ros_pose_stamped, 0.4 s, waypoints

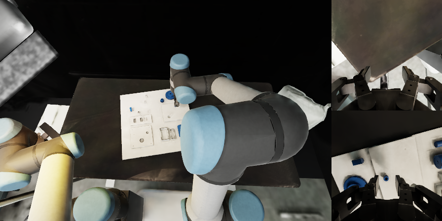R 501 -39 78, -1 0 -100, -100 9 1, 31. L 180 469 143, 0 0 -100, -58 -81 0, 58. Camera -16 2 894, 49 2 -87, 2 -100 -2
right_pose: {position: {x: 0.5009, y: -0.0387, z: 0.0782}, orientation: {x: 0.675, y: -0.738, z: -0.001, w: 0.005}}
right_gripper: {position: 0.0310}
left_pose: {position: {x: 0.1799, y: 0.4689, z: 0.1428}, orientation: {x: 0.952, y: -0.305, z: 0.001, w: 0.001}}
left_gripper: {position: 0.0579}

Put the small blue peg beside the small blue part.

right_pose: {position: {x: 0.5037, y: -0.0290, z: 0.0425}, orientation: {x: 0.676, y: -0.737, z: -0.001, w: 0.003}}
right_gripper: {position: 0.0311}
left_pose: {position: {x: 0.1799, y: 0.4690, z: 0.1429}, orientation: {x: 0.952, y: -0.305, z: 0.000, w: 0.002}}
left_gripper: {position: 0.0576}
